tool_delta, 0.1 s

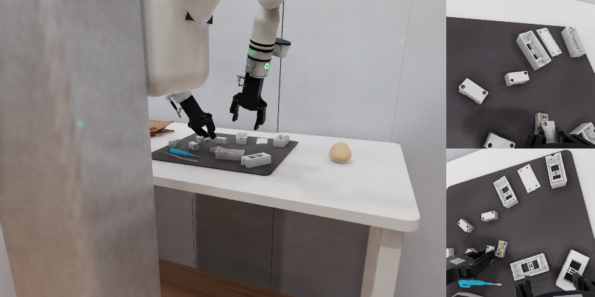R 62 172 864, -13 94 31, 85 27 -45, 61. L -42 241 968, 51 86 7, 71 -38 -59, 20. Camera 295, 0 28 96, 100 0 0

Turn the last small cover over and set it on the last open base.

R500496504485495493501 L496500504502505516488
